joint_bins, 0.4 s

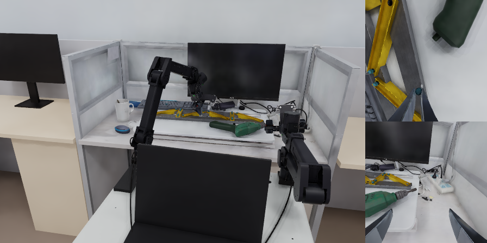R joints 6 2 2 -4 5 -6, 243 -293 111, 99 2 -11, 3 -99 11, 88. L joints -23 114 96 -54 5 73, 415 113 58, 22 -21 -95, -97 9 -24, 9. Camera -964 -97 593, 90 20 -39, 22 -98 1

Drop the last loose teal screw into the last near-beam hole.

128 128 128 128 128 128 255 125 134 125 163 165 81 0
